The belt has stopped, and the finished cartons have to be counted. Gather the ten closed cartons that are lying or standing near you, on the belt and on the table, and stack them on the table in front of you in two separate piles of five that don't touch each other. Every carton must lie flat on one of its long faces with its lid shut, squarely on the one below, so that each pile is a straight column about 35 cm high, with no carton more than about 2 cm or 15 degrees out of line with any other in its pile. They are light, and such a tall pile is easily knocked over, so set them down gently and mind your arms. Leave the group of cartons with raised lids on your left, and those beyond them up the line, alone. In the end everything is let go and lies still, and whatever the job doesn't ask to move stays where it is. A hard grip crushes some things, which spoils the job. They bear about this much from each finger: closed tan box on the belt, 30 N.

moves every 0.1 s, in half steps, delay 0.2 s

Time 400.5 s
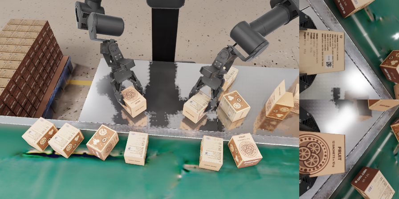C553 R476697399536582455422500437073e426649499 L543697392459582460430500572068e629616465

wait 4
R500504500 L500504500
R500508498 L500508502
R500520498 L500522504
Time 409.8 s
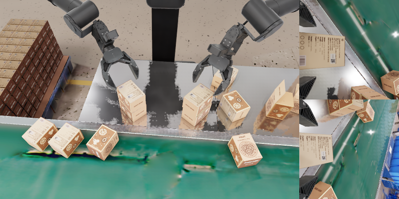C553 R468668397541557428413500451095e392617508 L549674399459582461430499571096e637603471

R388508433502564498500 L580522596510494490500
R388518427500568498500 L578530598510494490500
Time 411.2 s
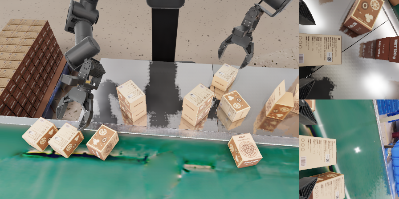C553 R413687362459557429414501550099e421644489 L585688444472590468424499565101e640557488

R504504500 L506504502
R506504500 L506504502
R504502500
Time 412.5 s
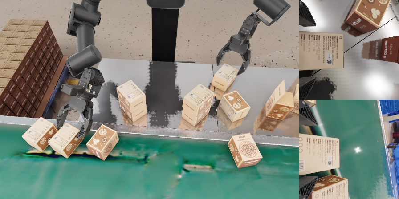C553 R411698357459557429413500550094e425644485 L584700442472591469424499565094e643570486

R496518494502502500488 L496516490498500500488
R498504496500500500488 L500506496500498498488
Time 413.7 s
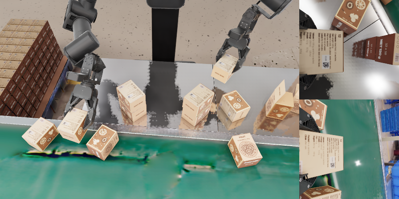C553 R427679364480558421403501525070e415641494 L576679433472592471424498565071e642562487

R594430566498436502500 L430426408492508502500
R596436568500436504500 L434438410492506502500
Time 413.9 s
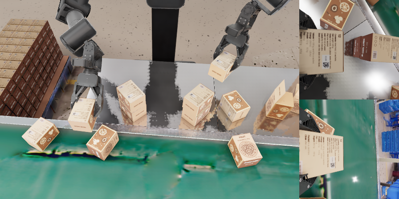C553 R438672371499557418400501503070e407636499 L569671426472592472427498568070e642570484

R598442570500438504500 L434448418494504504500
R600448570498442502500e462452513 L416448402496506506500e425632378
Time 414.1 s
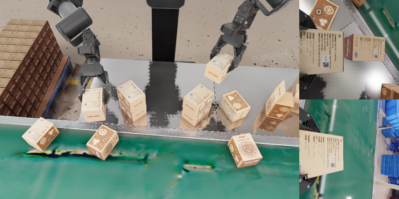C553 R449666378518557420402501479070e400629502 L565667419473592472428500569070e641588478

R602454570498448502500e478468507 L409450388496506504500
R594472562498462500500 L422470400496506502500
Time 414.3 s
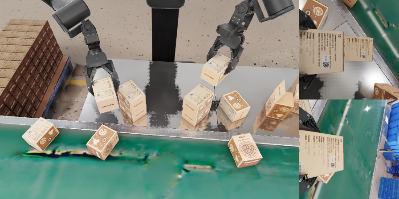C553 R459661385535557426409500458070e396623503 L556662410471591472429498570070e635603467

R585484554498472500500 L432490416
R557508537500486500500 L461510451e469492455
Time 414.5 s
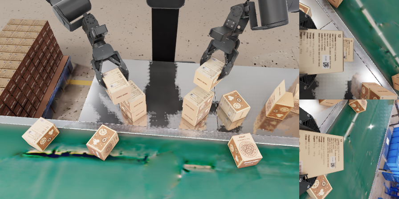C553 R469657392545557431416500445070e394621504 L548659400469591472430499572070e627608456

R530518519 L479520476e494484482
R512512506 L498510490
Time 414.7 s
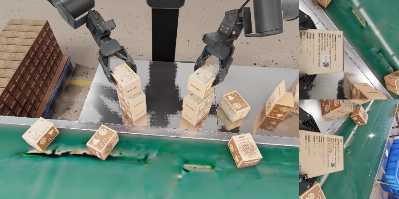C553 R476658396549557435420500440070e394622504 L543661394468591472431498572070e623608450

R506504504
L500496498
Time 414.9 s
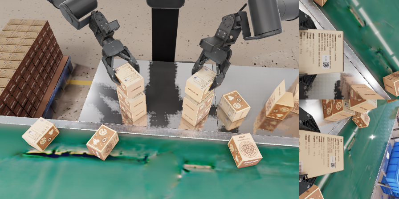C553 R477660397549558435420500440070e395622504 L543663394469591472431499572070e622607449

R500496498
R502496498
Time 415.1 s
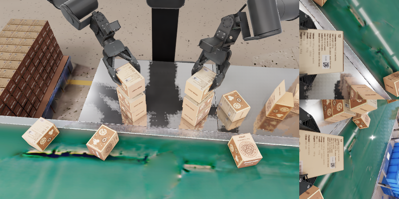C553 R477660397549558435420500440070e395623504 L543663393469591472431499572070e622607449

R502496498
hold
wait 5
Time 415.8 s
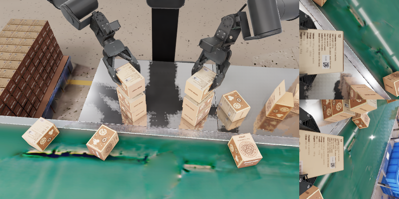C553 R477660397549557434420500440070e395623504 L543662393469591472431499572070e622607449

R500504500 L500504500
R500508500 L500510502
R500520502498500498500 L498522502
R500532504 L498532502e508494506
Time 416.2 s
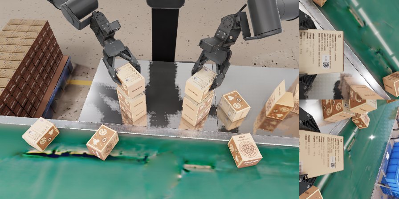C553 R477660396549557434420499440070e395623504 L543663393469591471431499572070e622607449

R500538506 L498530504e512488506
R500530504 L504526504
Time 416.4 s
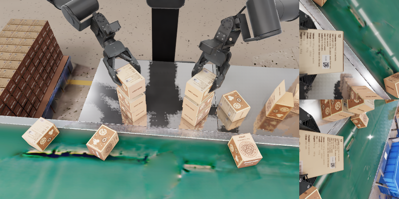C553 R477662396549556433420499440070e395623505 L542666393468590471431499572070e623607450

R500518502 L502516502
R500512502 L500512504
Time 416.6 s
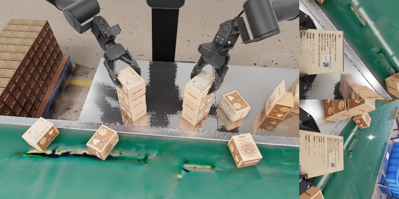C553 R477665396549556433420499440070e396624506 L542668393469590471431499572070e624607451

R498506502500500500526 L498506502500502500526
R498504502500500500526 L500504502500502500526e506482498
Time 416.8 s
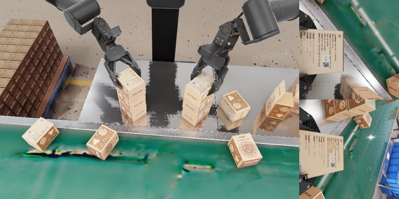C553 R477666397549556434420500440070e396624506 L543669393469590471431499572070e624607451

R496490504500500500521 L502488504500500500521e510474496
R494478506500500500508 L506476504500500498508
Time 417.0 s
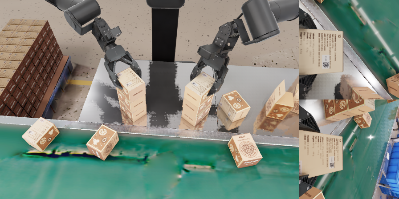C553 R477666397550556433420500440087e396624507 L542669393468590471431498573087e624606451

R484450512502504502500 L508444502498498498500
R476430519504506502500 L512420502498494498500
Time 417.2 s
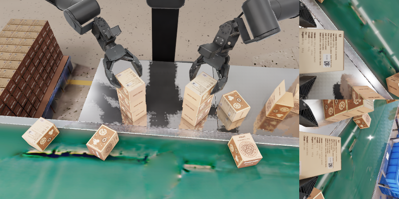C553 R477664397550555433420500440095e395623507 L542667394468590471431499572095e625603450

R446422507508520502500 L533410473492482500500
R418434496514532504500e500498490 L551416451488470502500
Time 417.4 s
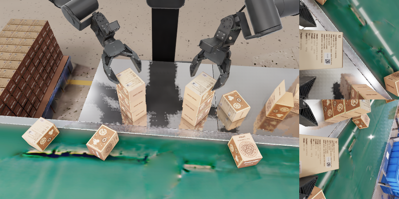C553 R476657400549557434419502442095e394620507 L543659394469590470429499571095e626600450

R401462466518544504505e511514460 L572454426484458504505
R394482439522552501505 L584490410484452504505
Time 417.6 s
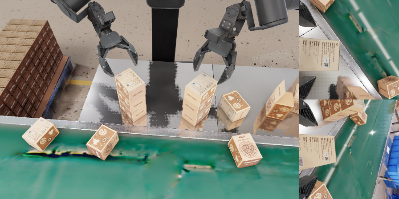C553 R468651401540562433413504452095e393620505 L548650390472589464423501563095e628596452

R412526418528560501500 L586538416484448504500
R432554406530564501500 L582564418482444506500
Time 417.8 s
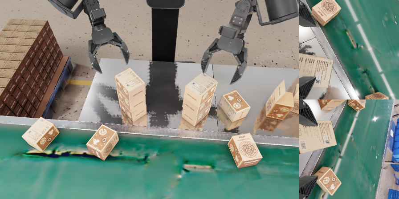C553 R457650395527568431405507470098e394621499 L556648380477585453413503549098e631595455

R470580407534562499500 L572592436486444506500
R484588404534564501500 L567604442486444504500
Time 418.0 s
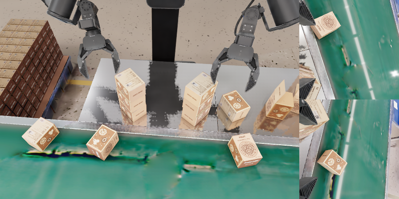C553 R448655386509575435400508495099e399623489 L565652370485580442405504530100e633597459

R508594408532558499500 L559620451488450504500
R516596412528554499500 L551626455490454506500
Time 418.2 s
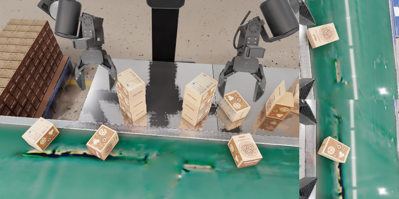C553 R445664377494583444402506520099e408627477 L572661362497576435400503509100e633602461

R522588425520540500500e588494412 L541618467494466504500
R524580437516526500500e572482428 L531608475496476502500
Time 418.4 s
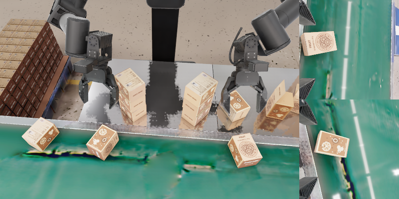C553 R446674367483588455408503540099e418630467 L577672356506572431400501492100e630608461

R513554458508512502500 L522576483500488500500
R511534476 L512554494
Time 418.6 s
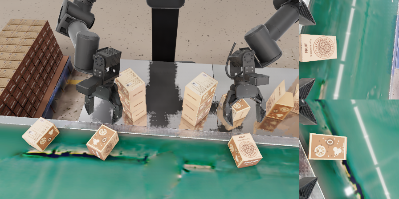C553 R448683361480590462413501549099e426629459 L581681353512570430401500483100e627613460

R504518490 L506524496
R500508498 L502514502
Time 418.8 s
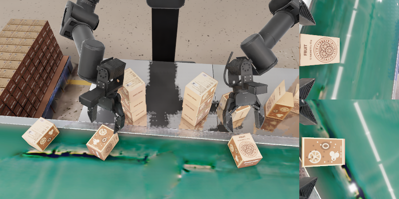C553 R450686358479590463414501550099e429628456 L582686352513571430402500482100e625616460

L500506502
L500506502
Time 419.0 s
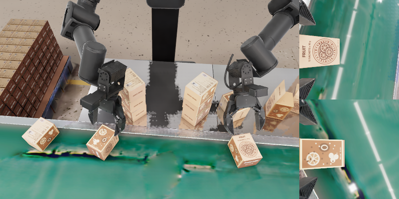C553 R450686358479590463414500550099e430628456 L582687352513571431402500482100e625616459

R498504502 L500506504
R498504502 L500506504
L500506502
hold
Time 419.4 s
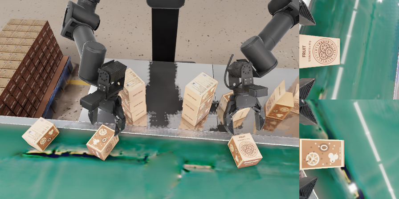C553 R450686358479590463414501550099e430628456 L582688352513571431402500482100e625616459

hold
hold
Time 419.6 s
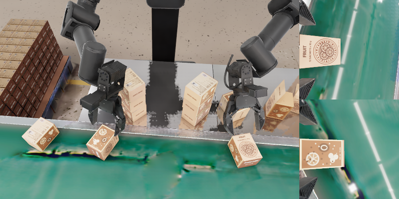C553 R450687358479590463414501550099e430628456 L582688352513571431402500482100e625616459

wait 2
R498510496 L500510496
R498518494 L502520492
R494544488500500500494 L504544480500500500494
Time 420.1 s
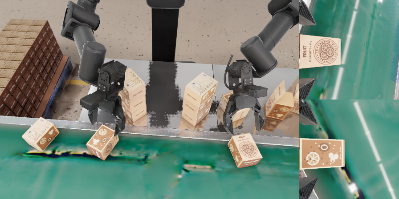C553 R449688358479590463413501550099e430628456 L582689351513571431402500482100e624617459

R492564482500500500494 L507564468500500500494
R488566486502502500488 L507566468500500500488
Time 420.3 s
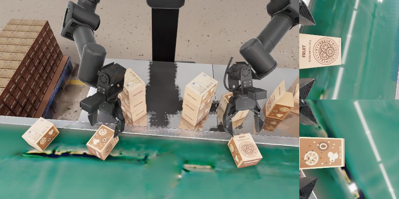C553 R449691356479590462413501550099e431628455 L583692350513571431402500482100e622619458

R492554486502502500488 L509554472500498500488
R496532490500500500488 L508532480500498500488
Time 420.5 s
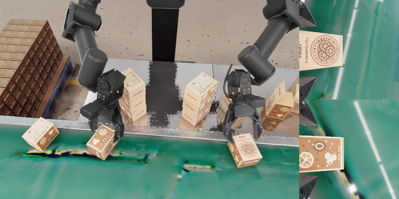C553 R448699355479591463414501550094e433628454 L583700347512571431402500482094e619621456

R498516494500500500488 L504516488500500500488
R500504496500500500488 L502502494500500500488
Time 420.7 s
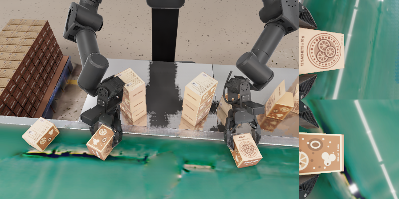C553 R447703354479591463414500550085e434627453 L584704345513571431402500482085e617623455

R500500498500500500488 L500498498500500500488
R504482498500500500488 L498482498500500500488
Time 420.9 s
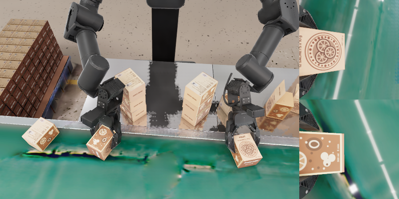C553 R447704354479591463414500550078e434627453 L584704344513571431402500482078e616623455

R502470498500500500488 L498468500500500500488
R504436498498496500488 L488430506498512502488
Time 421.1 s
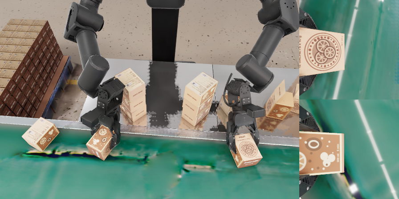C553 R447703354479591464414500550071e434627453 L584704344513572431402500482073e616623455

R502408500498494500488 L482398512498526502494
R510380504498476498488 L471374525496548500494
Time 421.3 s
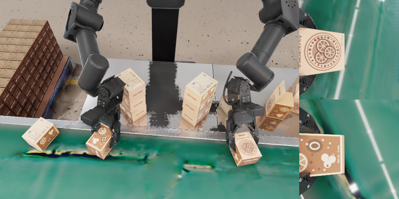C553 R447699355479591464413499549069e433626453 L583700346510572432401500485073e619620456

R512366510498460498494 L459364535496564500494e569418538
R512358516494450500494 L453366547496572500504e561418541
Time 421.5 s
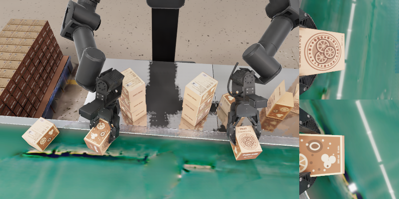C553 R449688356482591463410499543068e429624453 L579689349498572431400499502073e626613458

R519360526494444500494 L449368551494576502500
R527368539496438500504 L445376559496572500500
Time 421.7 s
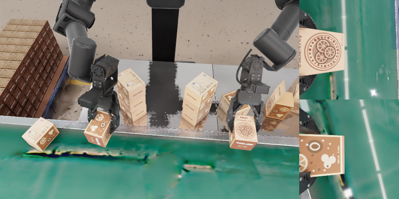C553 R451675358490591460403500526068e423621454 L574676354480572434404499528073e632605462

R531372547496436502500 L444380563496566500500
R542390565496436502500e444424501 L434388568496548500500
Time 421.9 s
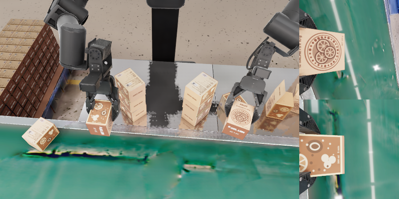C553 R454662363500591459400501503068e418615453 L569665362462572442415499553073e636598465

R550406577496436502500e444422505 L434396572496528500500
R552432593496442504500 L422410582496514500500
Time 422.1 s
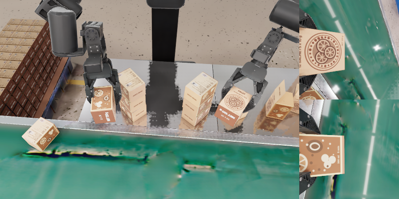C553 R459651370510591459402502480068e413609454 L562655369452572450427498568073e638593467

R560450601496446502500 L422420586496506500500
R560480597498458502500 L424456584
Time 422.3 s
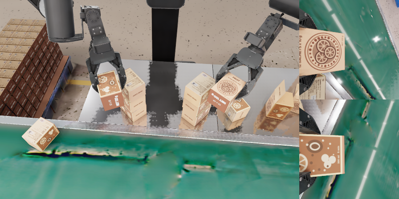C553 R464644379518591461409501459068e409603455 L554646377449571452430498571073e639590468

R554496583498472502500e468472521 L434486574
R537508557500486500500e472472519 L459512549
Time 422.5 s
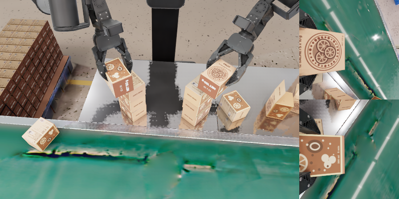C553 R471641390523590464416500445068e406601456 L547641386449571452431499572073e639589469

R515510534 L479526527
R504506514 L496518506
